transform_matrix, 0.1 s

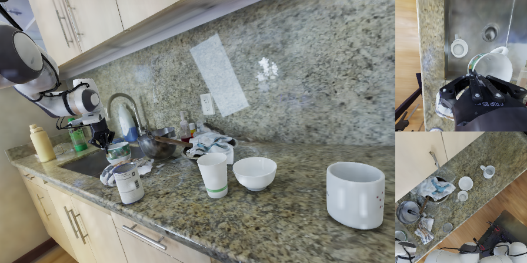R 671 469 260, 9 15 -98, 99 -13 8, 4. Camera 89 -351 499, 86 45 -25, 42 -89 -18
matrix: 0.112 0.989 0.095 0.671 0.981 -0.125 0.149 0.469 0.159 0.076 -0.984 0.260; gripper: 0.004

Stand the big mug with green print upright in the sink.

matrix: 0.109 0.988 0.110 0.675 0.979 -0.126 0.161 0.474 0.173 0.090 -0.981 0.213; gripper: 0.000
